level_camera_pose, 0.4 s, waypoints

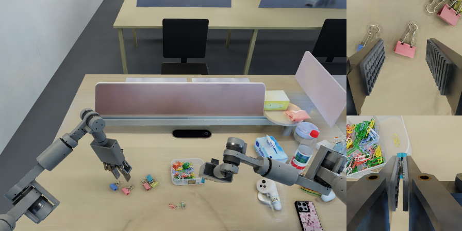R 142 813 592, -6 84 54, 96 19 -19, 3. L -193 838 606, 24 97 -2, 90 -23 -37, 42. Camera 918, 1 65 76, 100 -1 0
R535703398494584554596519481003 L452710401524597498590477463042

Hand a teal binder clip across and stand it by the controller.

R557711406504596527599501483001 L441716401505600505576499435043
